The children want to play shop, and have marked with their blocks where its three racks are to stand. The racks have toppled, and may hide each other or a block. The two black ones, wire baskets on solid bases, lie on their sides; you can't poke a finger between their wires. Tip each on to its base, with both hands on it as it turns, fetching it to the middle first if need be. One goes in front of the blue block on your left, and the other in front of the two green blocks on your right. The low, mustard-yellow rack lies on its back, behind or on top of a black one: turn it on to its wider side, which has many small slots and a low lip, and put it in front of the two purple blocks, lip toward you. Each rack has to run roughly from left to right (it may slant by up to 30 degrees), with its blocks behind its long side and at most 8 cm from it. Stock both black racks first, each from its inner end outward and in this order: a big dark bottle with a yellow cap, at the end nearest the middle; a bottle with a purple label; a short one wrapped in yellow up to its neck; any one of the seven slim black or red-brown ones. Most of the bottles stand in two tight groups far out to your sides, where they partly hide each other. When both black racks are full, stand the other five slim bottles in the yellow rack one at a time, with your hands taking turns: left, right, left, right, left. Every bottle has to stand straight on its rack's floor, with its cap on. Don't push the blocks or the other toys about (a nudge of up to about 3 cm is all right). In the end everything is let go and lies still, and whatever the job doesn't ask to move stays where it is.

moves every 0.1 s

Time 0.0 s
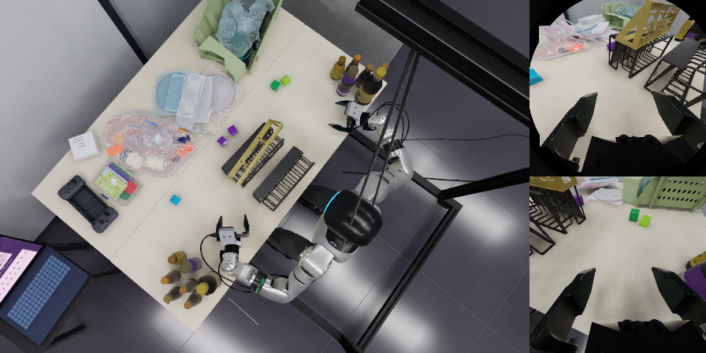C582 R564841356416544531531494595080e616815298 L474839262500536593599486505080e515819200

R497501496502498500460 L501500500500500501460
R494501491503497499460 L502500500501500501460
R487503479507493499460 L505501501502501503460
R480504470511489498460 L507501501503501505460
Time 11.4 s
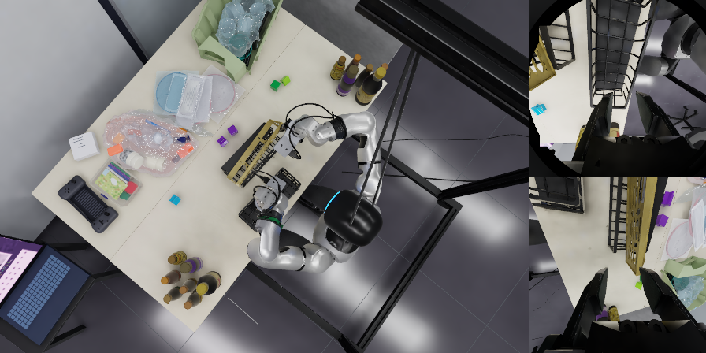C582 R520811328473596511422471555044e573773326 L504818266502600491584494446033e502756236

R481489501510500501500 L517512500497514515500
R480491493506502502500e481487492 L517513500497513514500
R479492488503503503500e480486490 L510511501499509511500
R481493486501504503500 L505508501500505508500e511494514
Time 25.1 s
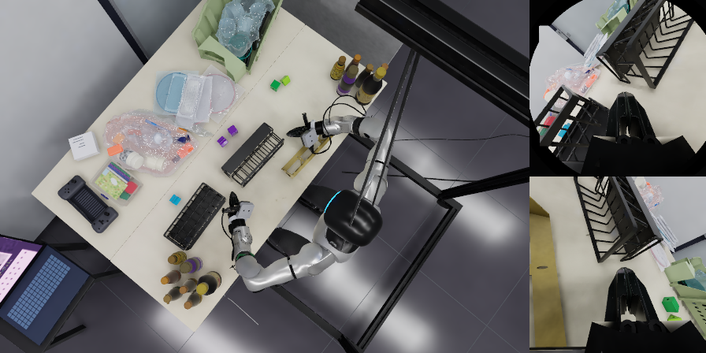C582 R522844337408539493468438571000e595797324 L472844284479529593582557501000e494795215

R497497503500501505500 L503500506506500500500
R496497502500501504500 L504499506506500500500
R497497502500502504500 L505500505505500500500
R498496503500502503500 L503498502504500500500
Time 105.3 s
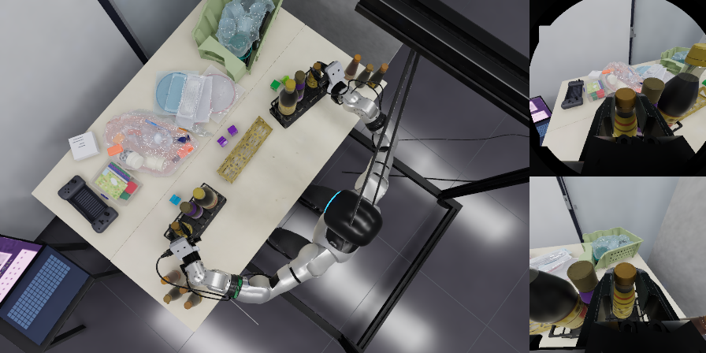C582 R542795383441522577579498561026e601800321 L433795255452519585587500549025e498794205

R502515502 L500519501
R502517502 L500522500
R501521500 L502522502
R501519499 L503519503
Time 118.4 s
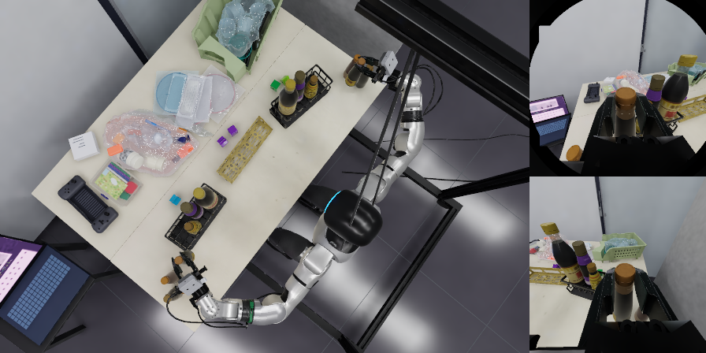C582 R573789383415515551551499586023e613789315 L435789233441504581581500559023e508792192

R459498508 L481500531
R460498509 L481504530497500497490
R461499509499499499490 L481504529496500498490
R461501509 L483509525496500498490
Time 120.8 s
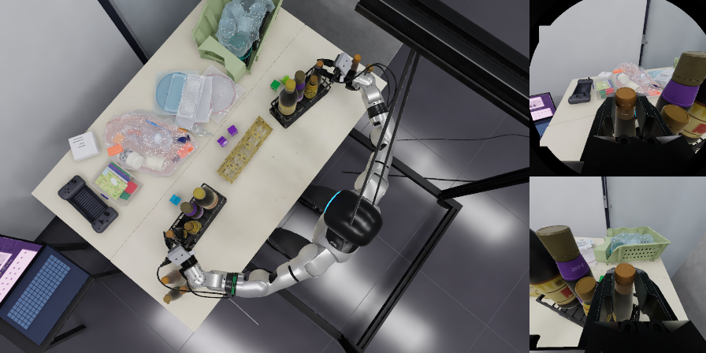C582 R545806389413516547548500588023e598798323 L425807250442507581581498558023e497800208

R498497501 L501497504
R498497501 L501496504
R498497501 L501496505
R498497500 L501496505
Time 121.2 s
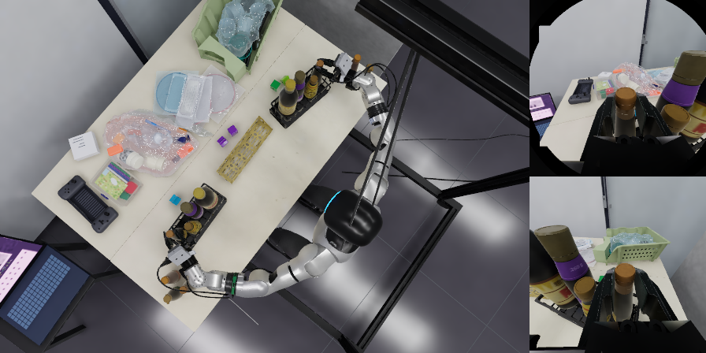C582 R545806389414516548548499588023e598798323 L425807250442507582582499558023e497800208

R498498500 L501497504
R498498500 L501497503
R498498500 L500497501
hold
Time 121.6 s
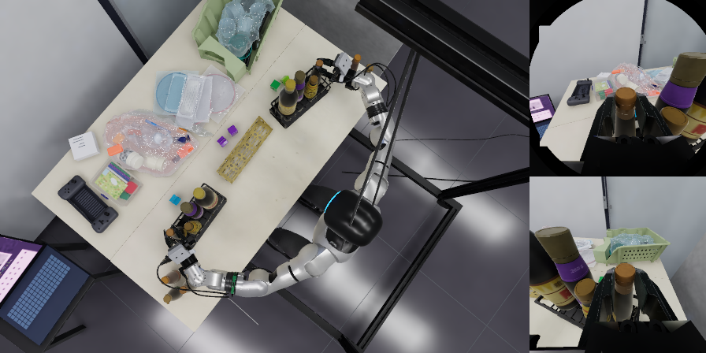C582 R544806390413516547548499588024e597798323 L425806252444507582582499557023e497800209

hold
L499501498
hold
hold
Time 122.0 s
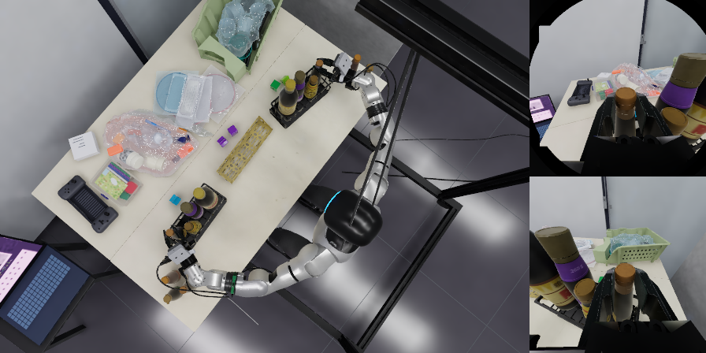C582 R544806390413516548548499588024e597798323 L425806251443507582582499557023e497800209

hold
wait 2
R500502500 L500502500
R501503500 L500504501
R501505500 L500506501
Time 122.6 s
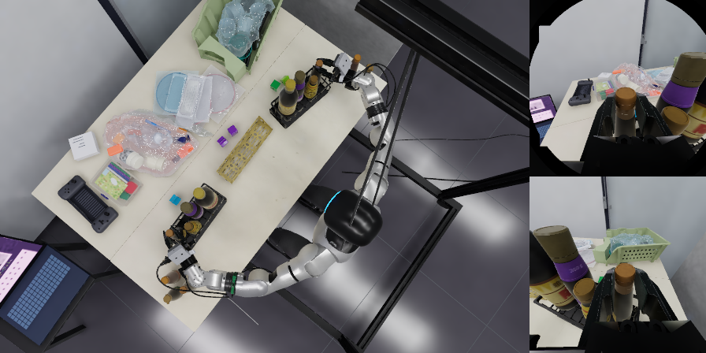C582 R544806390413515548548499588024e597798323 L425807251443507582582500557023e497800209

R501506500 L501508501
R501505500 L501506501
R502505500 L501504501
R502506500498500498516 L501504501500500499517
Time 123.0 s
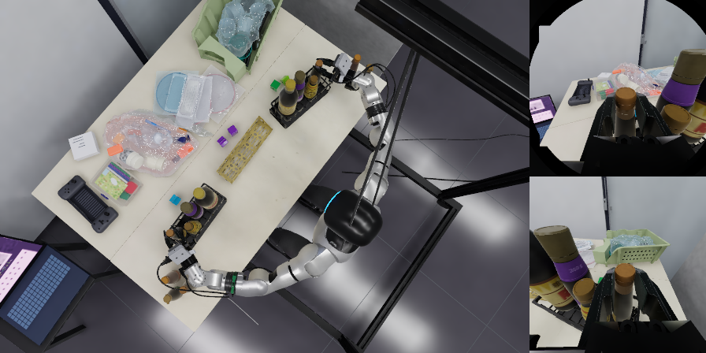C582 R544806390413514548548498588024e597798323 L425807251443506582582501557024e497800209

R501505500498500498515 L501504501500500499517
R501505500498500499513 L501504501500500498514
R502506500 L501504501
R502505500 L500503501
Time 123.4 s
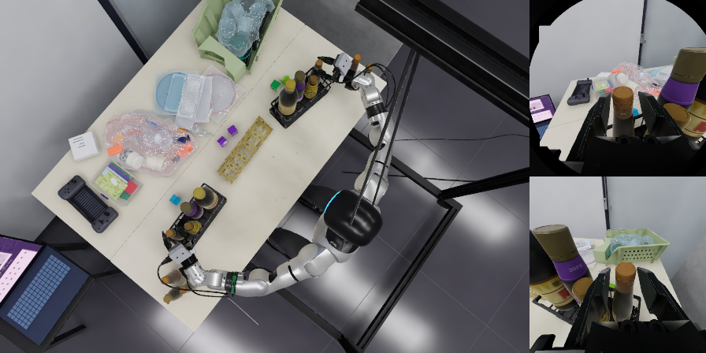C582 R544806390413515547548499588038e597798323 L425808251443507582582500557039e497801209

R501504500 L500501500
R500503500
R502500498 L501498498
R504496497 L502496496
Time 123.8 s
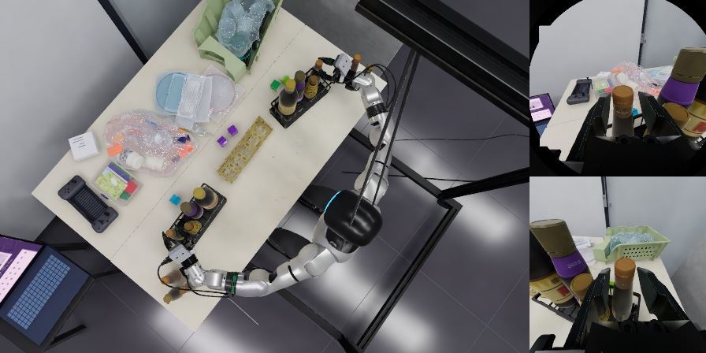C582 R545808389413517547548499588038e598798323 L425808251443507582582499557039e498800208

R508488494 L506490492
R512479492 L509483488
R517478491 L511480483501500501500
R520477491500501503500 L511480481502499502500
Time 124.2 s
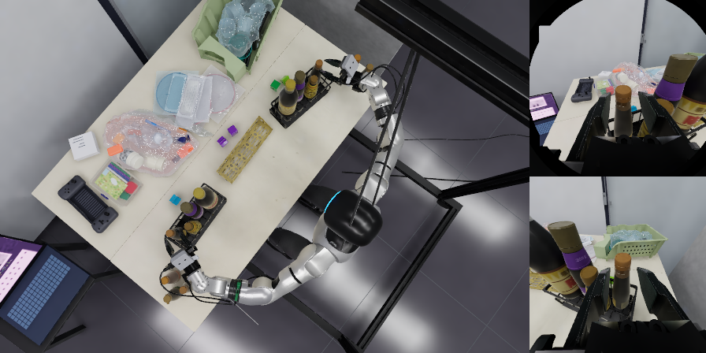C582 R551805387414519547548499588038e604796321 L428804246443508582582500558039e501799202

R528483496500505505517 L508484472503496504517
R534489500500508507517 L506488465504493505517
R528489503501507507510 L503488470505493506510
R529490504502507508500 L502488469505492507500
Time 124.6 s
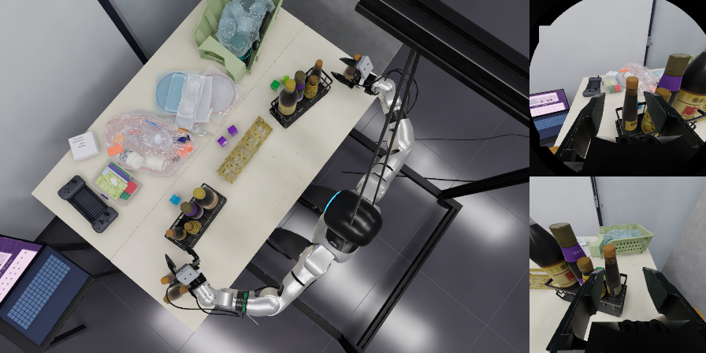C582 R562804387418517554555503583054e611795316 L430803235437505577577500564056e506799195

R534495505502509507500 L502491465505491508500
R538499506501510506500 L502495461504490508500
R537501504503511506500 L505496462504490507500
R538503501504513505500 L508500461503490504500
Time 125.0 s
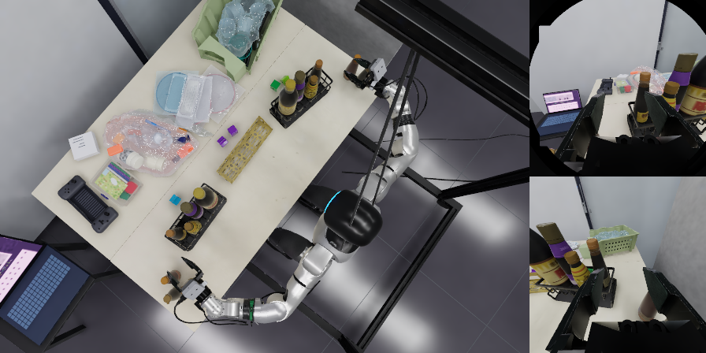C582 R575807388424513564565506576054e615798312 L432805221428499569569502572056e512800190

R535504499504512504500 L509502464502491503500
R532502497506512502500 L512502466502492502500
R531503496507512502500 L514504468501492501500
R528505494507511500500 L514506471500493500500
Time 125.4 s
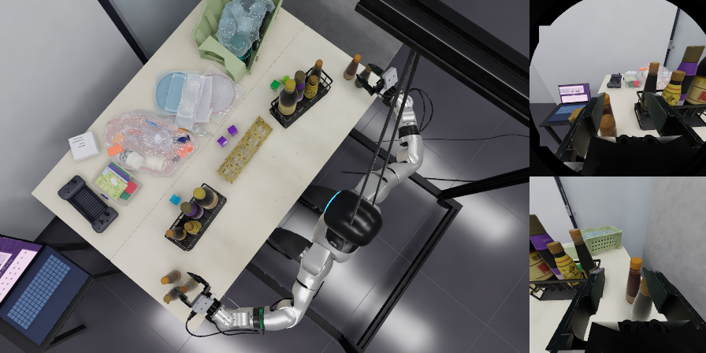C582 R587812386434509575575505566054e619802306 L437808210421499562562500579056e519801186

R521501496506508500500 L510501479500495501500
R517501498505507500500 L507502482500496500500
R516502499504507500500 L506504484500496500500
R515503499504507499500 L506505485500496500500
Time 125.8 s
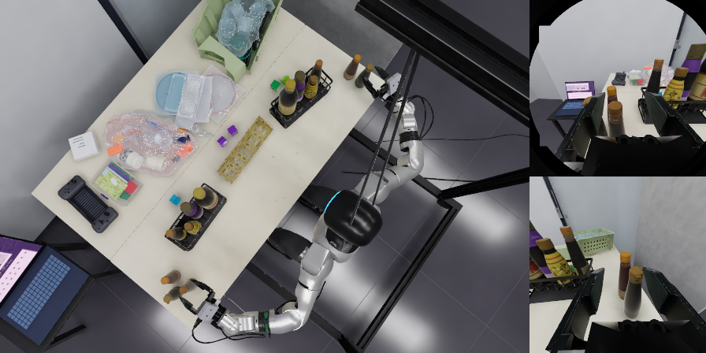C582 R592813385441505580580503559054e621804302 L439810204418499558558499582056e522802184

R514502499503505499500 L505505486499496500500
R512501500503504499500 L504504488499497500500
R512502500502504499500 L504504489
R511502500502504499500 L503504490498498499500
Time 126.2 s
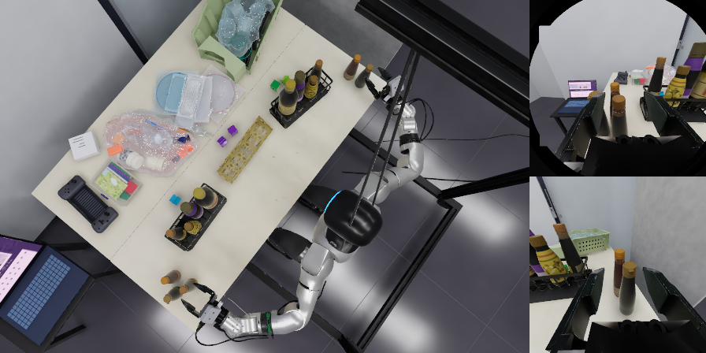C582 R595815385444504583583501556054e621806301 L440811202417498556556498583056e524803184

R509503501502504499500 L501506490498497499500
R509504503502504499500 L500507491498497499500
R507504503501503499500 L500506492498498499500
R506503501 L501506494
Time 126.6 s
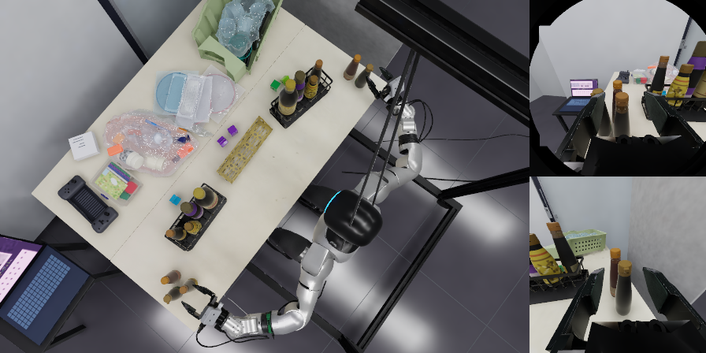C582 R596816386446503584584500554054e620807301 L440812200416499554554498584056e524803184

R505502499 L501504495
R504501499 L501503496
R503501499 L501503496
R503500499 L501503496
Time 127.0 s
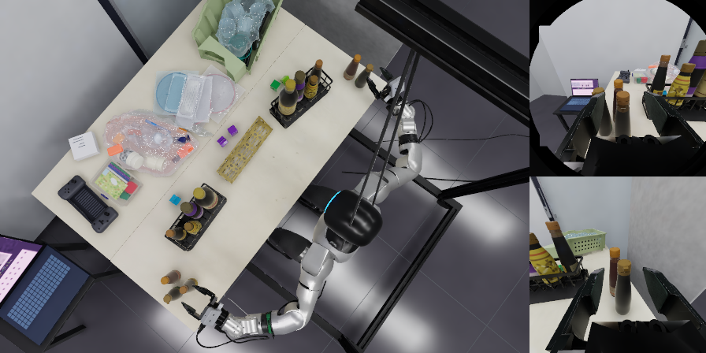C582 R597816386447503585585500553054e620807301 L440812200416499554554498584056e524803184

R503500500 L501503497
L501501498
hold
hold
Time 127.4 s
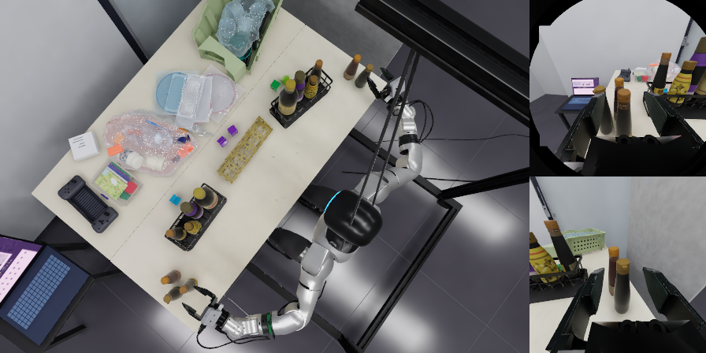C582 R597816386447503585585499553054e620807301 L441813199416500554554499584056e524803184

hold
hold
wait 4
L495504503
L490507506
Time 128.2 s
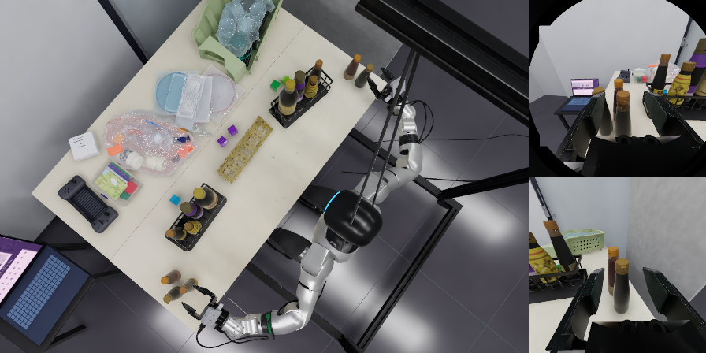C582 R597816386447503585585499553054e620807301 L440813200416499554554499584056e523803185

L484512509
L481515511
L483515510
L487514507
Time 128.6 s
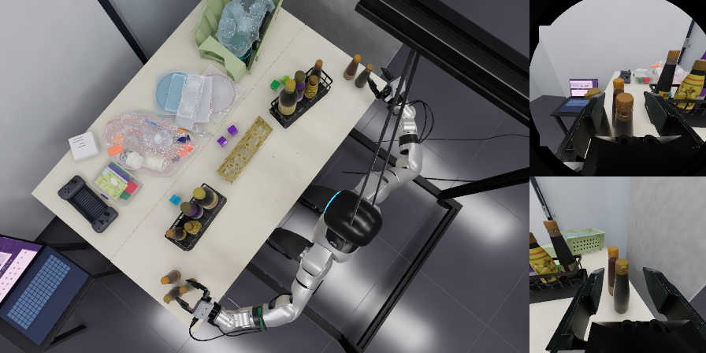C582 R597816386447503585585499553054e620807301 L434817204416498554554498584056e517806189

L491511504
L494508504
L497506503499500500460
L499503502499500500460
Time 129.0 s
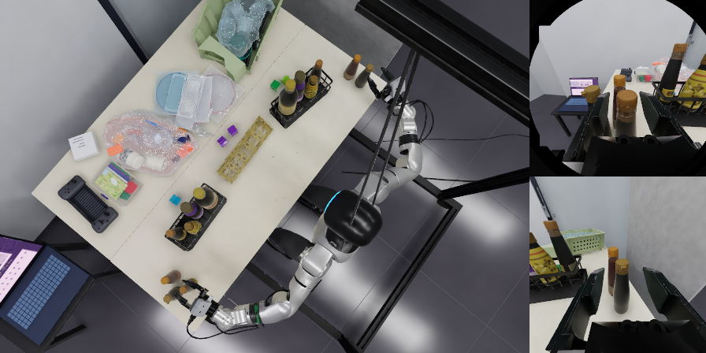C582 R597816386447503585585499553054e620807301 L432819205415500553553499585033e515807191

L499501502499500500460
L499501502499501500476
L500501502500501500477
L499500502500501500477
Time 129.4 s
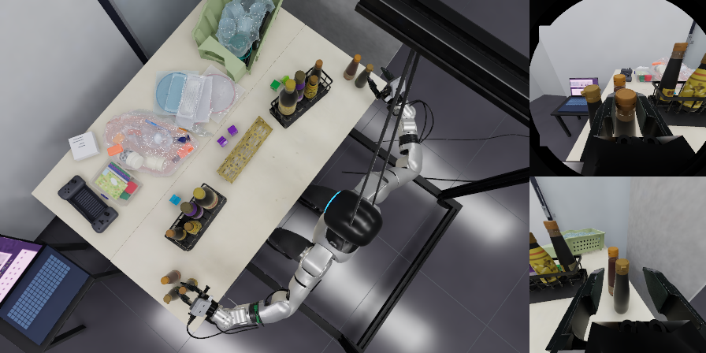C582 R597816386447503585585499553054e620807301 L432819205415499553553499585023e514808191

L500500502500500500477
L500499501
L500496502
L501490502
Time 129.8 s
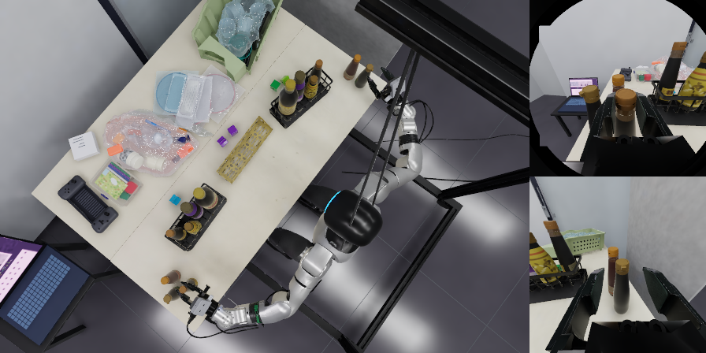C582 R597816386447503585585499553054e620807301 L432819205416501554554500584023e515807191

L502484502
L503481502
L502477504502500503490
L500480504502500503490
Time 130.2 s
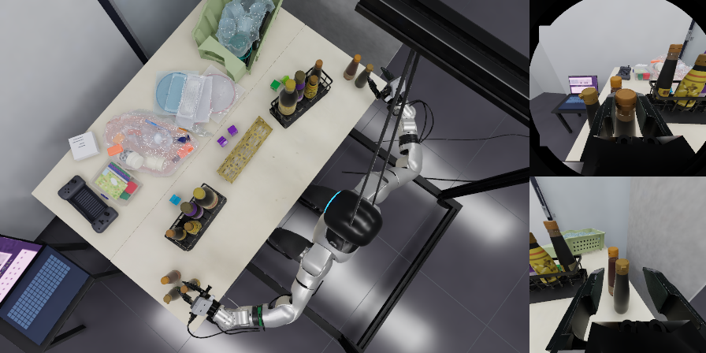C582 R597816386447503585585499553054e620807301 L433817206416504554554500584023e517805188

L499485502502500503490
L498488500503500503490
L498490499502500503490
L498490499502499503490
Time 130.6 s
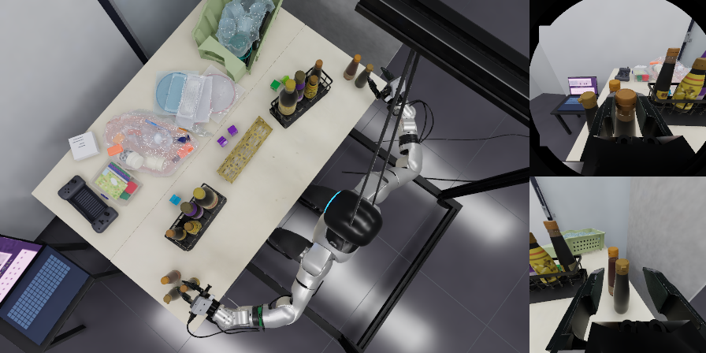C582 R597816386447503585585499553054e620807301 L433815206416503554554499584023e517804188

L498491498502499503490
L499492500
L499495500
L499496499
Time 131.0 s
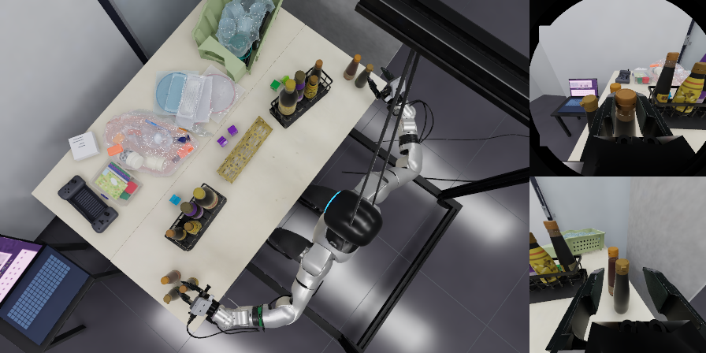C582 R597816386447503585585499553054e620807301 L433814206416500554554499584024e517804188

L500498500
hold
hold
hold
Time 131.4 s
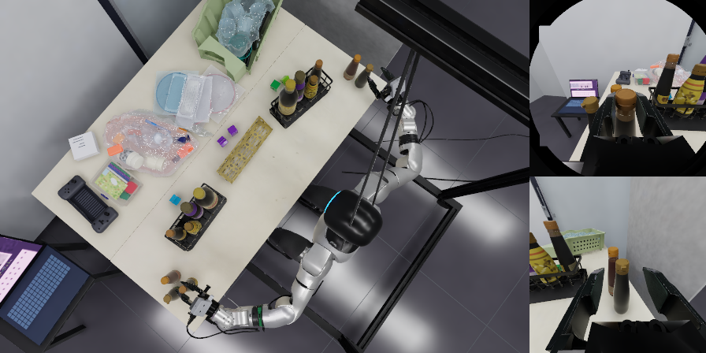C582 R597816386447503585585499553054e620807301 L433813206416500554554499584024e517804188

hold
L504501507500503499490
L508501513500505499490
L514500524500508500490
L519499532500510500490
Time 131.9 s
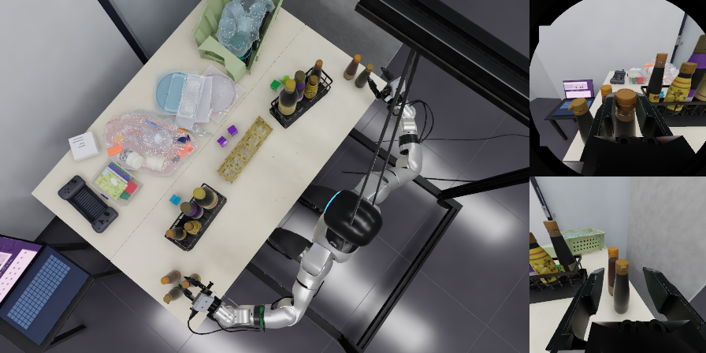C582 R597816386447503585585499553054e620807301 L436813211420501559559500580024e519804187

L520499534501510500490
L520498535501511500490
L521499535501511500490
L522500536501512500490
